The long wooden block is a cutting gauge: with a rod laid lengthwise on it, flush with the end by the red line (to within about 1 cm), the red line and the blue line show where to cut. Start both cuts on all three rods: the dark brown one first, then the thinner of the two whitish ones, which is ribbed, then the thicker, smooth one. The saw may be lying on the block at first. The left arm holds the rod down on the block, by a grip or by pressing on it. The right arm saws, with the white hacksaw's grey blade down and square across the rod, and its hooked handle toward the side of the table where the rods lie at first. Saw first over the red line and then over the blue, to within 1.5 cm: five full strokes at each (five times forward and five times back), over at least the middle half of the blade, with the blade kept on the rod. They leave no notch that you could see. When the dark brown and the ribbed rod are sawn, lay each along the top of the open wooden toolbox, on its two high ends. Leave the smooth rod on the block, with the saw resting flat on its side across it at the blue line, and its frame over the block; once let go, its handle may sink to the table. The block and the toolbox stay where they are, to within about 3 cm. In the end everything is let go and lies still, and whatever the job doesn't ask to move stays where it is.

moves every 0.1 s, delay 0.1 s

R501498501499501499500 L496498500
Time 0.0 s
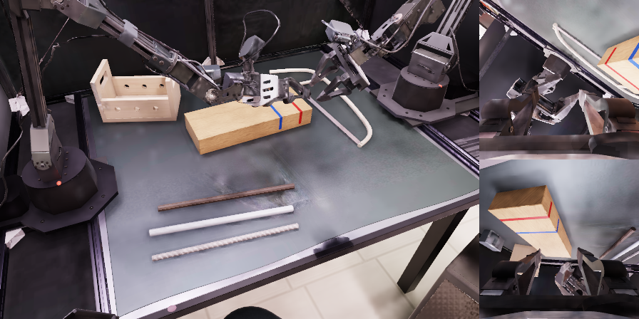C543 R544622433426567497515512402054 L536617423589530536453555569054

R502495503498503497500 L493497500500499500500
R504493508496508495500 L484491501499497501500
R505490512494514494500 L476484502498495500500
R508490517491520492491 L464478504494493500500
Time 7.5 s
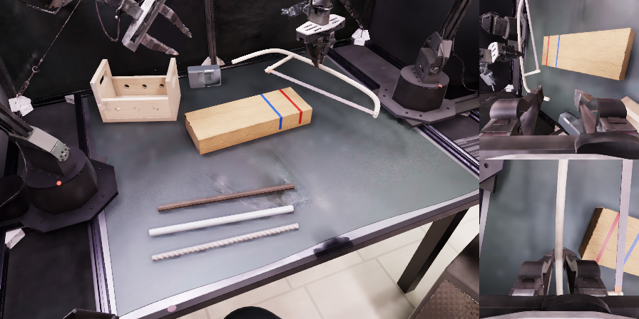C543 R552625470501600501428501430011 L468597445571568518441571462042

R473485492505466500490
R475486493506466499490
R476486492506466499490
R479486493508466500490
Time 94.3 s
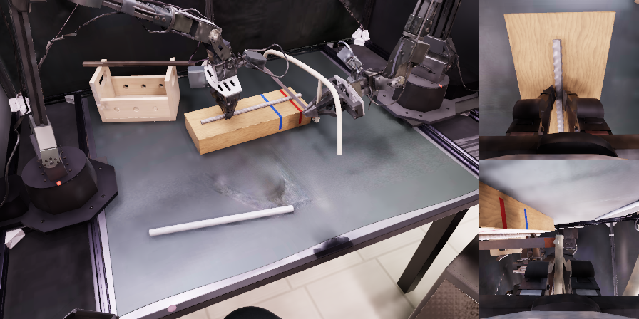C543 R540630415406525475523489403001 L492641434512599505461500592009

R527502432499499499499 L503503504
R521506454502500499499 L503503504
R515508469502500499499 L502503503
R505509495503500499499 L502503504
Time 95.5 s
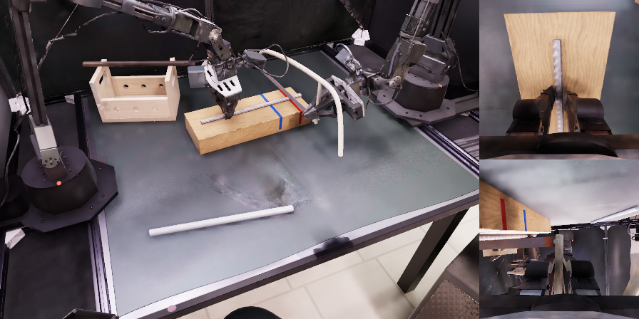C543 R536632425407525472527493404001 L492641434512599505461500592009

R485500539499502499499 L502503503
R496502514499502499499 L502503504
R503503495499503499499 L503503504
R511500469 L503503504
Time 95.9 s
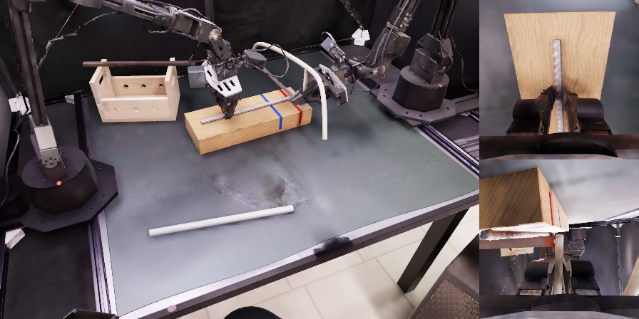C543 R531631437407526475523491403001 L492641434512599505461500592009

R518499448499501500499 L503503503
R526498428498499501499 L502504503
R528497421497499501499 L503503503
R528499426498499500499 L502503503
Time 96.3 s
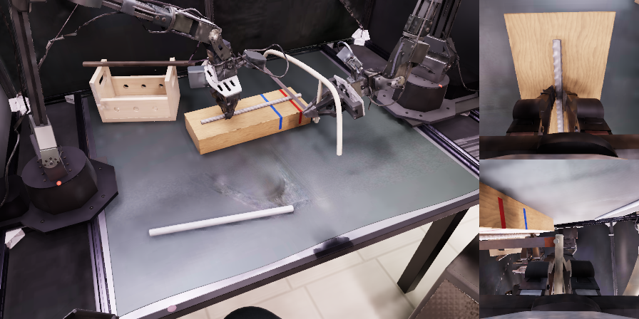C543 R539630419406525476522489403001 L492641434512599505461500592009

R528502433500499499499 L502503503
R521506453502500499499 L502503503
R516508469503500499499 L502503504
R504509496503500499499 L503503503
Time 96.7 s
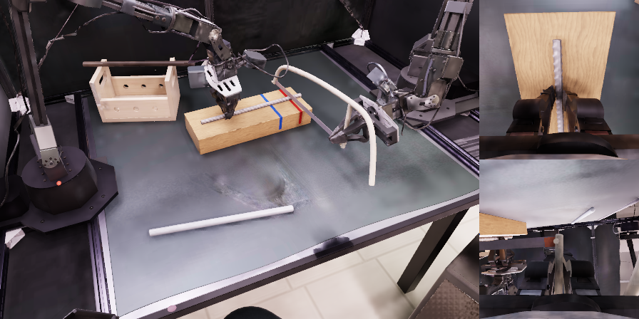C543 R550631396407526473526492404001 L492641434512599505461500592009

R496509514503500499499 L503503504
R486507535 L503503503
R478506551501500499499 L502503503
R469501566 L502503503
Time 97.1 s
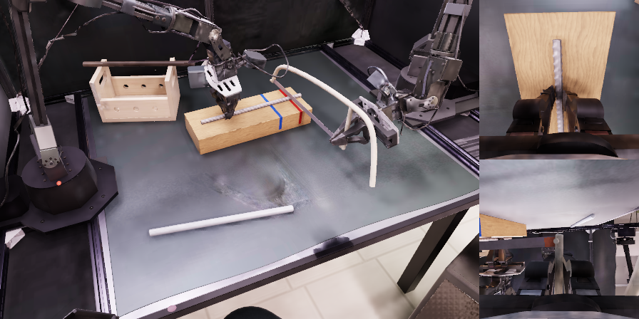C543 R549633402408527472528495404001 L492641434512599505461500592009

R466498571498501499499 L503503503
R466498570498501500499 L502503504
R469498567498502500499 L503503504
R478500552 L503503503
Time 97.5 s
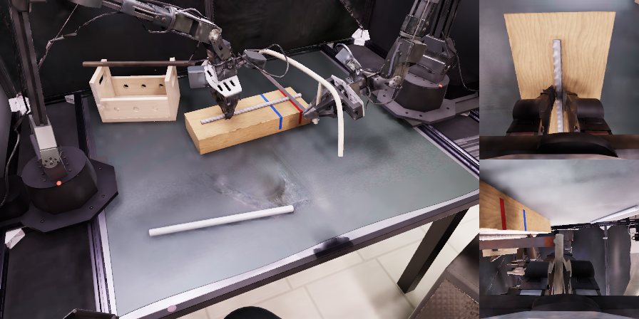C543 R536631425407525472527493404001 L492641434512599505461500592009

R486501538499502499499 L502503503
R497502512499502499499 L502503503
R504503494499503499499 L502503503
R512501469 L503503503
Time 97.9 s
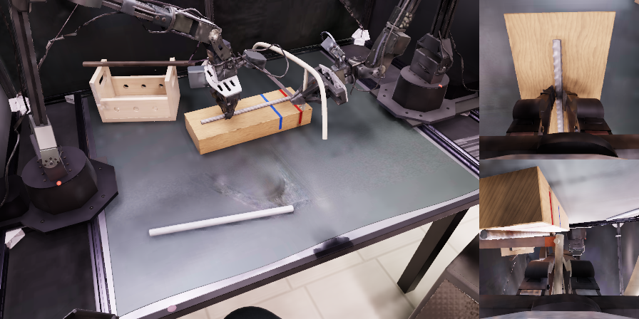C543 R531631437406525476523490403001 L492641434512599505461500592009

R517499449499501500499 L503503504
R526498430498499500499 L503503504
R528497421497499501499 L503503504
R528500424499499500499 L503503503
